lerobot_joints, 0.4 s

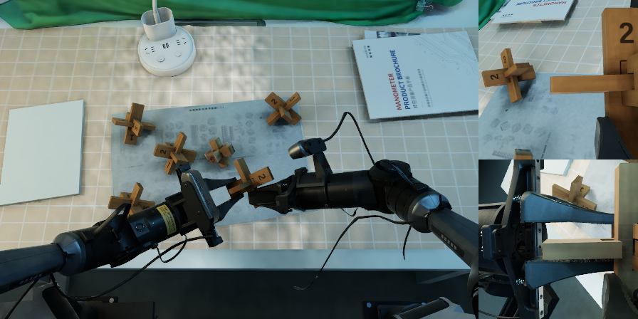R joints 21 85 -34 87 54 -70, 207 -32 149, 7 88 -46, 47 -44 -76, 25. L joints -51 79 -21 14 -31 13, 217 16 140, 52 -76 -38, -85 -43 -30, 24. Camera -21 -4 855, 38 1 -92, 2 -100 0
{"right_j1.pos": 20.5, "right_j2.pos": 84.7, "right_j3.pos": -33.6, "right_j4.pos": 86.6, "right_j5.pos": 54.1, "right_j6.pos": -70.1, "right_grip.pos": 25, "left_j1.pos": -51.0, "left_j2.pos": 78.8, "left_j3.pos": -21.1, "left_j4.pos": 13.7, "left_j5.pos": -31.3, "left_j6.pos": 12.5, "left_grip.pos": 24}

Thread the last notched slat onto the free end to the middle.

{"right_j1.pos": 21.0, "right_j2.pos": 85.0, "right_j3.pos": -32.9, "right_j4.pos": 86.9, "right_j5.pos": 53.7, "right_j6.pos": -70.0, "right_grip.pos": 0, "left_j1.pos": -51.7, "left_j2.pos": 78.6, "left_j3.pos": -21.0, "left_j4.pos": 12.2, "left_j5.pos": -31.3, "left_j6.pos": 13.1, "left_grip.pos": 0}
